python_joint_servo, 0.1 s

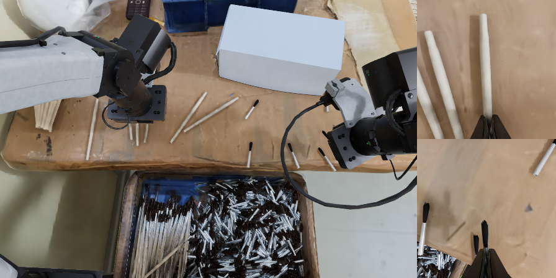R joints 19 83 44 -31 -3 -9, 276 -204 47, 30 17 -94, 48 -88 0, 4. L joints -27 108 66 -37 -7 -26, 339 161 15, 22 2 -97, 0 -100 -2, 6. Camera 59 10 553, 39 4 -92, 4 -100 -2
right.servo_j([0.331, 1.442, 0.761, -0.544, -0.060, -0.158])
right.gripper.move(0.004)
left.servo_j([-0.467, 1.886, 1.150, -0.642, -0.117, -0.457])
left.gripper.move(0.006)

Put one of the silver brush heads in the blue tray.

right.servo_j([0.464, 1.360, 0.740, -0.572, -0.006, -0.024])
right.gripper.move(0.000)
left.servo_j([-0.502, 1.813, 1.096, -0.635, -0.119, -0.493])
left.gripper.move(0.020)
